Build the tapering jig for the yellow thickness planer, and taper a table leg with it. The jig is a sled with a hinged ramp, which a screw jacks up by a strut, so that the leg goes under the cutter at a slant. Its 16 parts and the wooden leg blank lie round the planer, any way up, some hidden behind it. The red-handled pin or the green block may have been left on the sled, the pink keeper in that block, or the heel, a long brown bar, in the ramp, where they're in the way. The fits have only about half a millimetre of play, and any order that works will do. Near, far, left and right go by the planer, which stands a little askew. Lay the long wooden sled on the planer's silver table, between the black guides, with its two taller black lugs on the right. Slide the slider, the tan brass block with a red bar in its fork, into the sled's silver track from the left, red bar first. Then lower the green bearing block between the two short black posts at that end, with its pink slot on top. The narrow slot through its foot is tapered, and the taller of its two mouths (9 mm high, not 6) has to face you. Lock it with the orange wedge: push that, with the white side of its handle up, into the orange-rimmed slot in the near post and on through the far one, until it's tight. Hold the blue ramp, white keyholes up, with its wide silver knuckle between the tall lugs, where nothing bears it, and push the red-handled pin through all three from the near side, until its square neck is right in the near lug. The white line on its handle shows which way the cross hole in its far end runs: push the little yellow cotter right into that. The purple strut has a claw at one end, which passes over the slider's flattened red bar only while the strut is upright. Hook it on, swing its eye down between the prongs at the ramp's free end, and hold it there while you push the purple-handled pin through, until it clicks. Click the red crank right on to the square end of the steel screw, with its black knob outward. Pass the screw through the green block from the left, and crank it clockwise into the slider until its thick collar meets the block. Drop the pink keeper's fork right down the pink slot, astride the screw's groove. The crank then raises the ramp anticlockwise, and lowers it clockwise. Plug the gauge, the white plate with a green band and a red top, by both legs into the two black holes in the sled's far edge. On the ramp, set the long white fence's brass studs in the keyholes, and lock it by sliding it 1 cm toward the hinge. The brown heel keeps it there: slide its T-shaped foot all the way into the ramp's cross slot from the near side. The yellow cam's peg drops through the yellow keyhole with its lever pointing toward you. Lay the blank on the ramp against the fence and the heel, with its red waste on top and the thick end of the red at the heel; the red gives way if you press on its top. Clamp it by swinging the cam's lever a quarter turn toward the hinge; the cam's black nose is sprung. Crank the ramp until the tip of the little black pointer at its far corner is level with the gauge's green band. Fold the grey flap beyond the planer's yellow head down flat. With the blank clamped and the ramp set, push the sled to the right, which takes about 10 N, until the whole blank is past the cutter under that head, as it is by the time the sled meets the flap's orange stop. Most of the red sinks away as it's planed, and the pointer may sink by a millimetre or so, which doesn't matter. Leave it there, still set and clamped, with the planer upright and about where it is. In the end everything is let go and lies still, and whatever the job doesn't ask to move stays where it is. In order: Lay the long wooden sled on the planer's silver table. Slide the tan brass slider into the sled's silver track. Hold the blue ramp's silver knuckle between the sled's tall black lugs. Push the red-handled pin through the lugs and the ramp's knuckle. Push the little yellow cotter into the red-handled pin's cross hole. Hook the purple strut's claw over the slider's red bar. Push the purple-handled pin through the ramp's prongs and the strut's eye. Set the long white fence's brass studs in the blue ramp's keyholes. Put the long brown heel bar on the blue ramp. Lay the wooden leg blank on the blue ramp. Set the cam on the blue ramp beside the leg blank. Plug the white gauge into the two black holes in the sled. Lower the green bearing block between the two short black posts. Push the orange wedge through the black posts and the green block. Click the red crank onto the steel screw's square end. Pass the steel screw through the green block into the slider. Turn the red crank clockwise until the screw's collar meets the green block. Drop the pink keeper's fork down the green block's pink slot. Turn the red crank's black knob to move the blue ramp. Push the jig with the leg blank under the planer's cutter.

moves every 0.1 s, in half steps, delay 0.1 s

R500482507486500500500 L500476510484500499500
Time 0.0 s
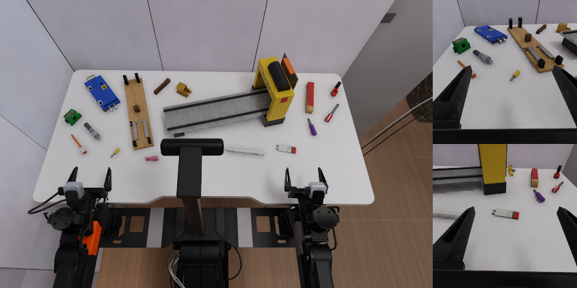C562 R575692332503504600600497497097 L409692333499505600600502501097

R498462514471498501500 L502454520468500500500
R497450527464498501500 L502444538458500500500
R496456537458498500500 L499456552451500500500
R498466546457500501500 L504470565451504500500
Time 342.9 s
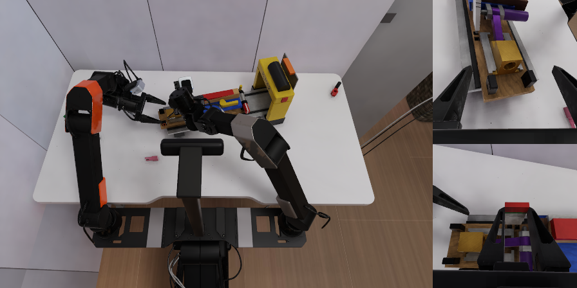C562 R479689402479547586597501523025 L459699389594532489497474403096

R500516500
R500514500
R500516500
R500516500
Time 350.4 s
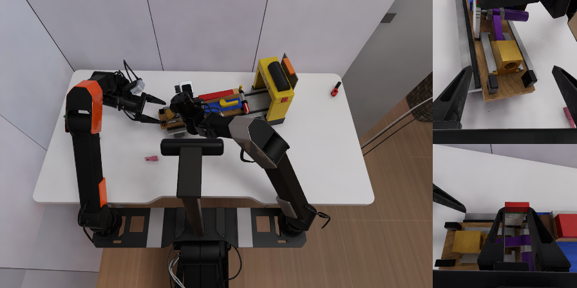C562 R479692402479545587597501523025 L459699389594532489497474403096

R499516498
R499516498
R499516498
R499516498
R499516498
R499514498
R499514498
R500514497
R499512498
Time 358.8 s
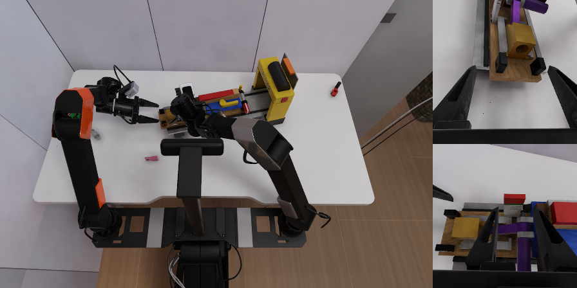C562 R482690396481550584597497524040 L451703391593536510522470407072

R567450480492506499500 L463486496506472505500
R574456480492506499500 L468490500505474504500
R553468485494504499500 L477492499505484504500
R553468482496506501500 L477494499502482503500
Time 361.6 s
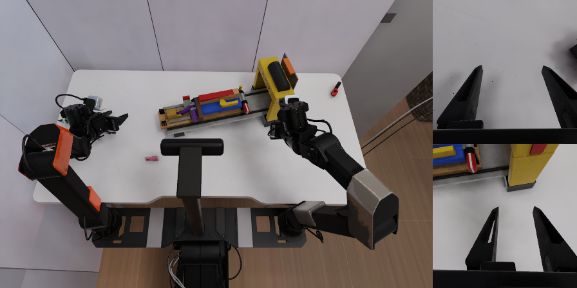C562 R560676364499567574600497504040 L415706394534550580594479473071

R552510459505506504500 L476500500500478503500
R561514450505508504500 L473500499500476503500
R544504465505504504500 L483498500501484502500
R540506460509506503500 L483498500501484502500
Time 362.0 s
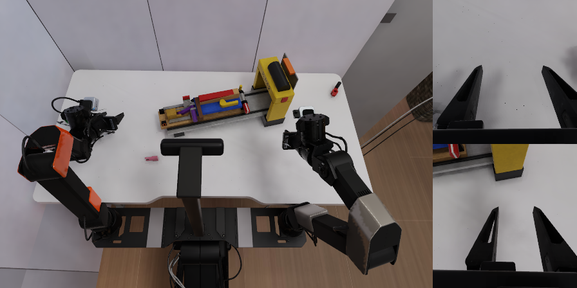C562 R569679356499566575600499502040 L410707394521551583597480487071

R541516450513506501500 L477500502501480504500
R545522439513508501500 L474500501501478504500
R534510457513508501500 L484500499500484503500
R521498481510508500500 L476502500500478503500
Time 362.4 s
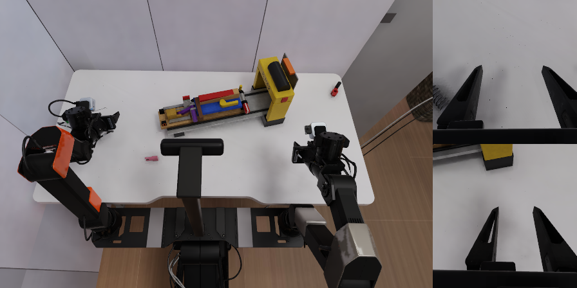C562 R576683348502562579600500498040 L405707394508552585598483501071

R504494495 L462504502498468504500
R502496499 L457506501498462504500
L458506503499462506500
L458508503497464507500
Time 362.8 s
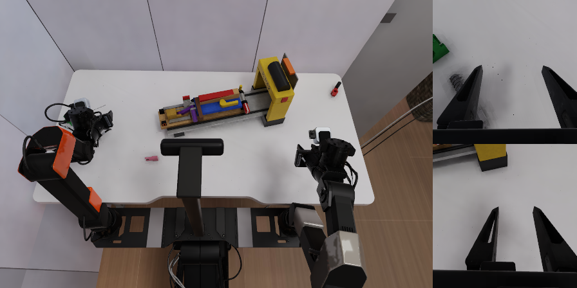C562 R576683347501560580600500498040 L396708394483553583595486528071

L459508504496464505500
L457508505496464505500
L458510503496464505500
L456512504496462505500
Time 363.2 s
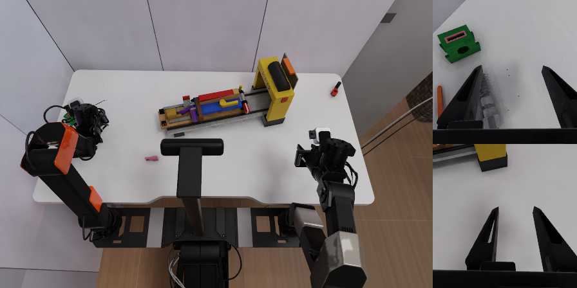C562 R576682347501560580600500498040 L386709394459552575584490553071

L456512504496462505500
L462512505496466505500
L468512503496472505500
L473510504495478503500
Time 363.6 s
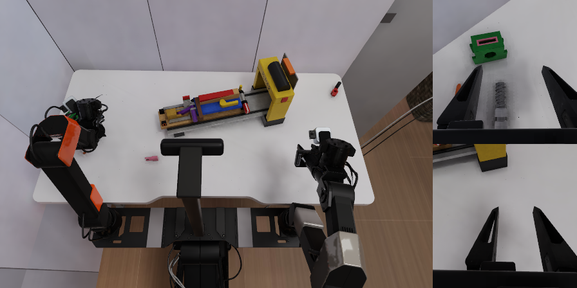C562 R576682347501560580600500498040 L377710394440551561569494572071

L485508503497486502500
L485506503498488501500
L486506500498488501500
L484504501500488503500
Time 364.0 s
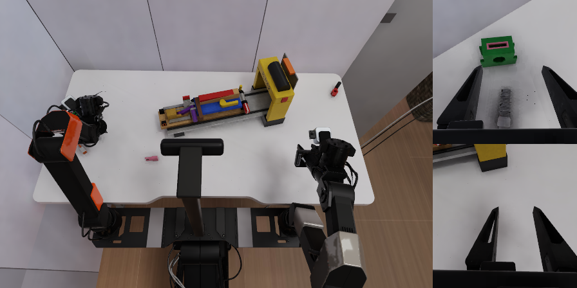C562 R576682347501560580600500498040 L374711395434552555562496578071

L483504500500486503500
L483506500498486501500
L483506500498486501500
L488504501498492501500
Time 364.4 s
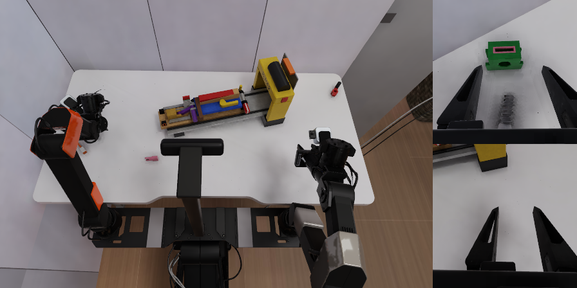C562 R576682347501560580600500498040 L371711395429551549555496584071

L496502501
hold
hold
hold
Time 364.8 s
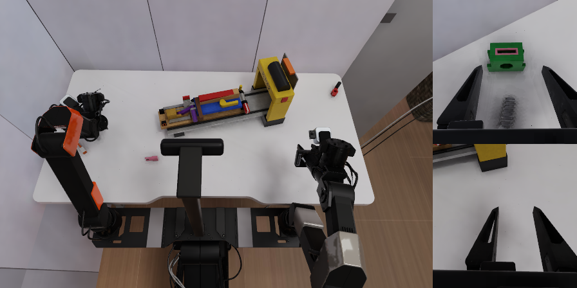C562 R576682347501560580600500498040 L371711395428551548554497584071

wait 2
L487506502
L476510504
L478512503
L485512506
L489510508
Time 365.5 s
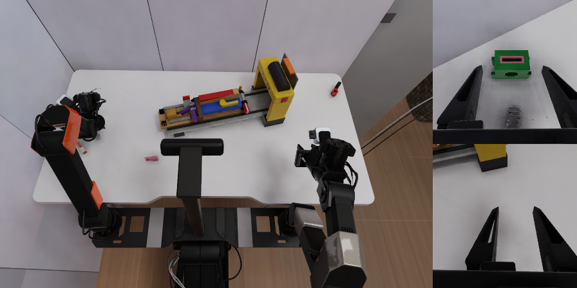C562 R576682347501560580600500498040 L367713395427550547553497585071

L489510508
L489510508501500502491
L489508508501500502491
L489510508500500500495
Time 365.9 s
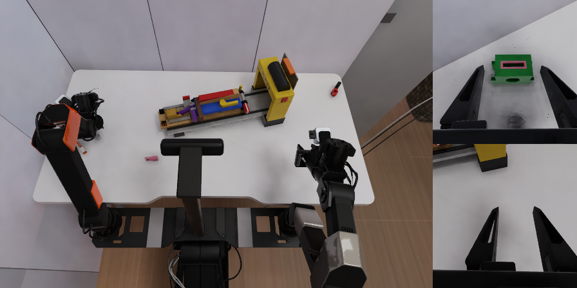C562 R576682347501560580600500498040 L365714397427550547553498585063

L492508506
L498504504500500500468
L500502503500500500468
L502500503500502500481
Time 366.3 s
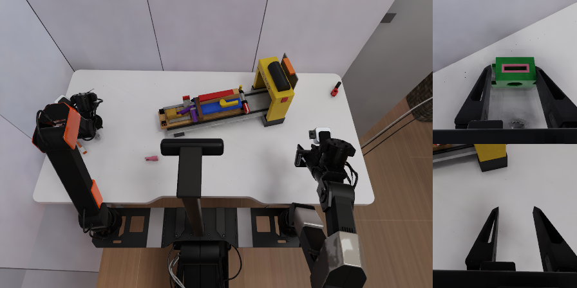C562 R576682347501560580600500498040 L364715397427550546552498585044

L502500503500502500487
L501500502500502500487
L501500502500500500487
hold
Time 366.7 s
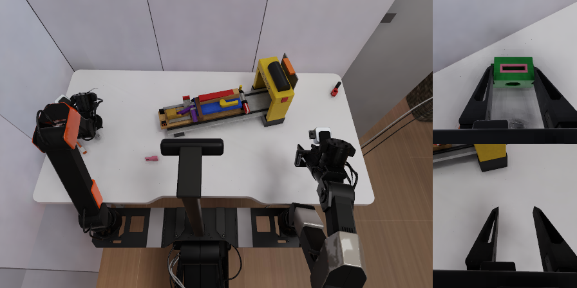C562 R576682347501560580600500498040 L364715397427550546553498585044

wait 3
R472490495505486504500 L504476499500502500490
R444480490509470506500 L507452500500506500490
R431482506511464505540 L526450499503518500490
R431486526512466504540 L541452503507530500490
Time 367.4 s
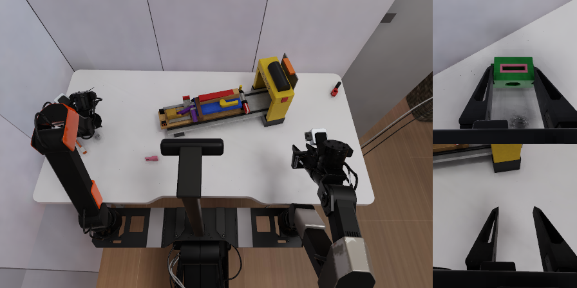C562 R568679347488555582599502513054 L365711397430552549557500582044

R448496527506474501540 L538468498507526500490
R451510532500482500524 L533474494506522501490
R446510542503486500511 L535478498503524500490
R433514544502480499500 L539478497504526499490
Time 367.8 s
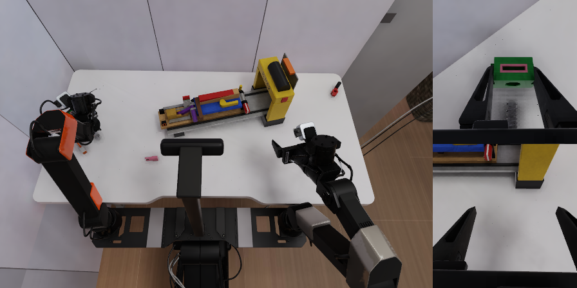C562 R558677354475549583596502527096 L373709397440552561571500570044

R457516530499488498500 L526480499506516501490
R455518526499492498500 L525478497506516501490
R443516530502492499500 L533482499503524500490
R426518534502486499500 L538478498504526499490
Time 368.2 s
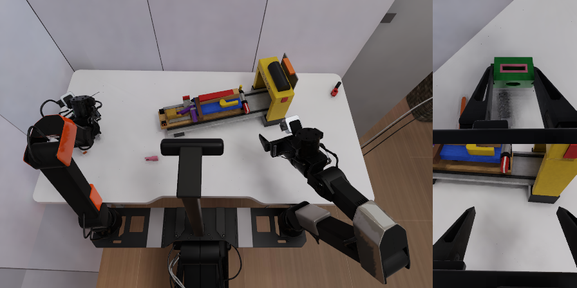C562 R548678360469546583594501534097 L378707397450552569581499559044

R451520524498492497500 L525480497504516499490
R450524520498494497500 L525480497506516501490
R439520521500494500500 L533480499504522502490
R426524523501492502500 L538478498503526500490
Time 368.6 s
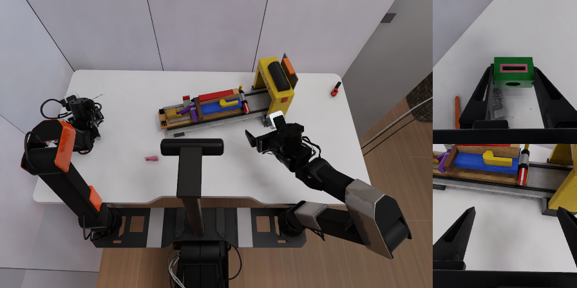C562 R537679364465544583592501538097 L384705396460552575588499548044

R450524515 L525482497504518499490
R448526509498496497500 L524482496504516499490
R436522510502498499500 L532482497503522500490
R419524510503494500500 L537480496503526500490
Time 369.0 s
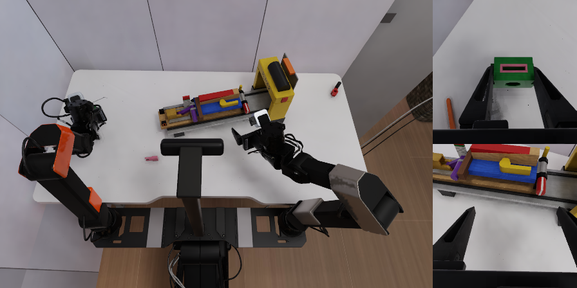C562 R526681367463541583592501540097 L390704396472552580594498534044

R444526507 L524484496503518500490
R446528503500498497500 L524484496503516500490
R436524503503500500500 L533484494503522500490
R421530499503496500500 L538482495503526500490
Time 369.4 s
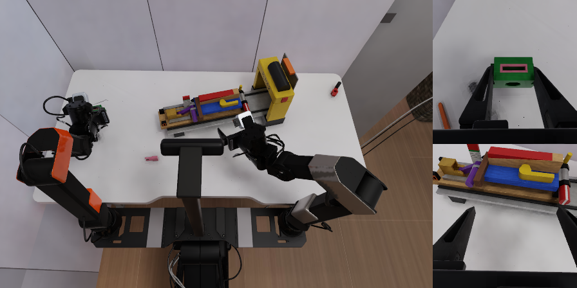C562 R515684368461538584591502541097 L396703395484553583598498520044

R447528501 L525484497503516500490
R444530497500498500500 L525482497503516500490
R436528496 L533480499504524499490
R422532493503498500500 L538478498504526499490
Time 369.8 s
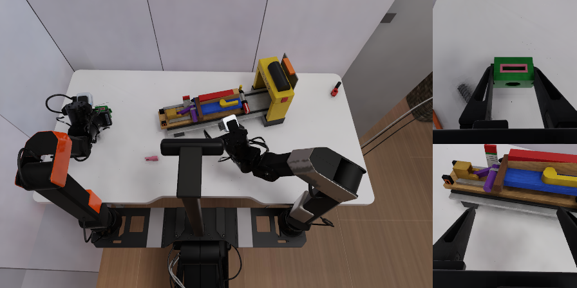C562 R503687368460535584591503542097 L402701394497553585600497505044

R446530496 L522482500504516502490
R446534496500500500500 L523482498503516500490
R437532497502502503500 L532480497504522499490
R422536493502502503500 L537478496504526499490
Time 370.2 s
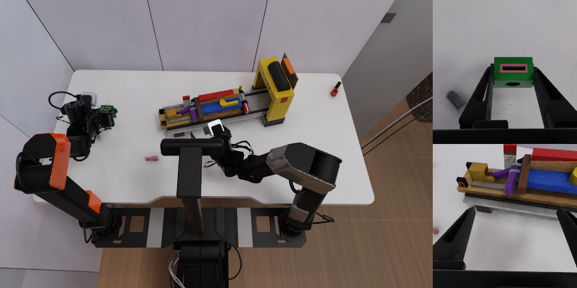C562 R492690367460532586591504541097 L408700394509553584600497492044

R448536495 L523482498504518499490
R448538499500502497500 L523482498503516500490
R440534505501506502500 L530482498503522500490
R423538505502504503500 L538480498504526499490
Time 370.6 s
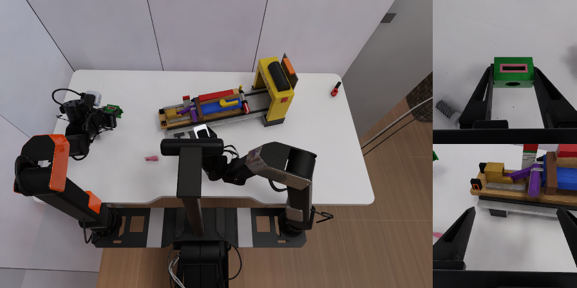C562 R482694367462530587592506538097 L413698393521553582597496477044

R448538502 L524484500503516500490
R453538516499504498500 L525486497503518500490
R448532531501510502500 L534482496503524500490
R436530542501510504500 L538482498503526500490
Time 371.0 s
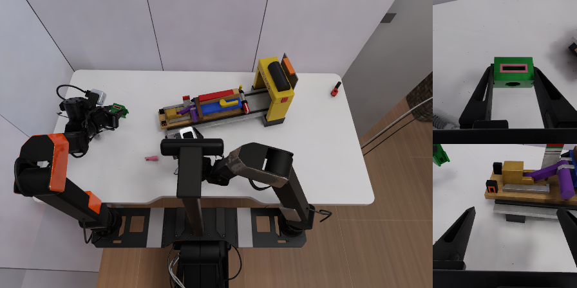C562 R471697370464527589593509535097 L419697392533553578593496463044

R459534526499506498500 L524484500503516500490
R484528511 L533484499503522500490
R500516503 L550484495502536499490
R501506502 L560480495502542499490
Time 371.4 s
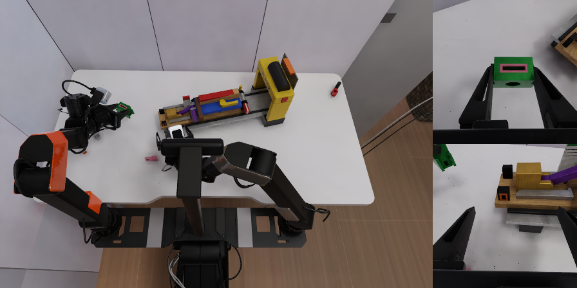C562 R465702373466527590594508533097 L426694392547552571584497446044

L558484496502540499490
L558484496502540499490
L557484494500540500490
L558484496499540498490
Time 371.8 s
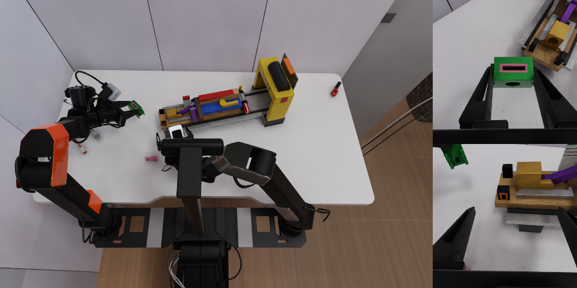C562 R466702373466527590594508533097 L437691390565551556566497425044

L560484495499542498490
L560486495500542500490
L555488496497538500490
L538494498497524500490
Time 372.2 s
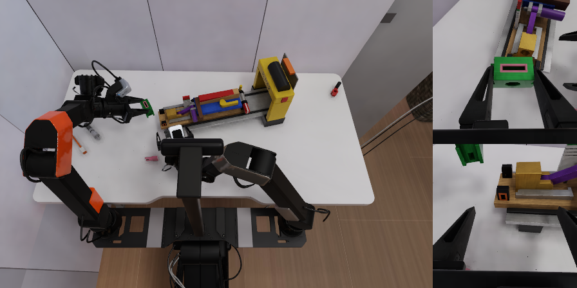C562 R466702373466527590594508533097 L448687388578551535542497409044

L532498500499520498490
L529496497499520498490
L529494497499520498490
L524494500500516500490
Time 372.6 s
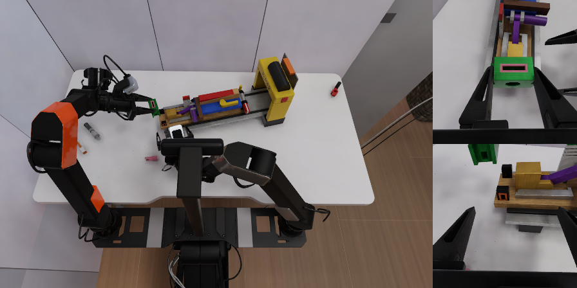C562 R466702373466527590594508533097 L454686388582551525530497405044

L514498500500510500490
L512506499499506498490
L509510499
L509514496500504500490
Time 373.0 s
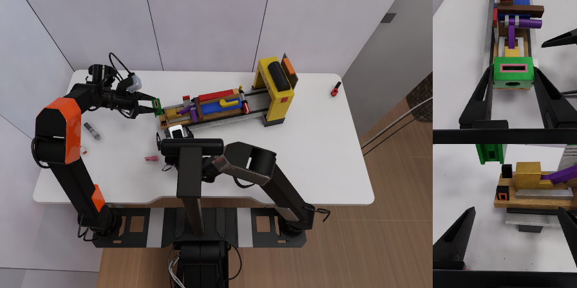C562 R466702373466527590594508533097 L456687388583551521526497404044

L509514496500506500490
L508510497
L506506498
L505502497
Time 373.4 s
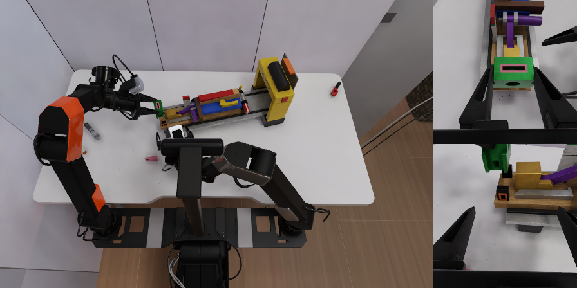C562 R466702373466527590594508533097 L456689388583552519524496403044

L503498498
L503498498
L502498496
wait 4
L502504499503500498490
L503510498
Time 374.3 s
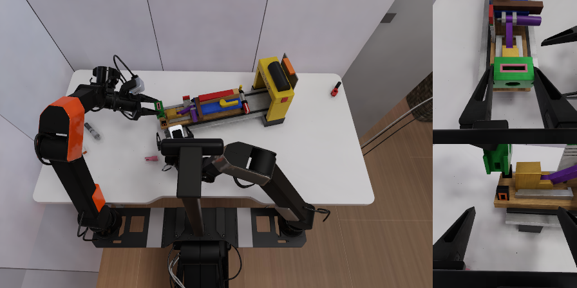C562 R466702373466527590594508533097 L457689388584551519524497403044

L502512496
L502512499
L501512502
L500512503
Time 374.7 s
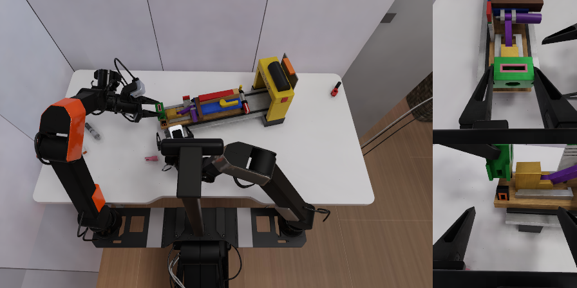C562 R466702373466527590594508533097 L457691388584550519523498403044

L501514502
L501516502
L500512500
L500508500
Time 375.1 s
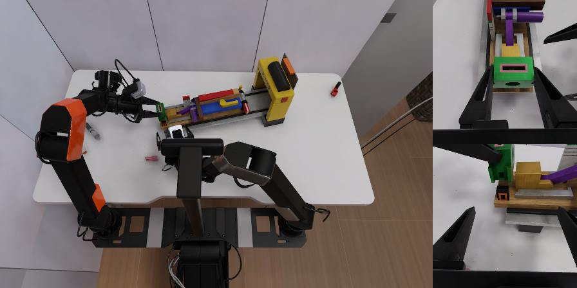C562 R466702373466527590594508533097 L458693388584550519523498403044

L498504501
L498504501
L498504501
L500504500
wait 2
L500506500
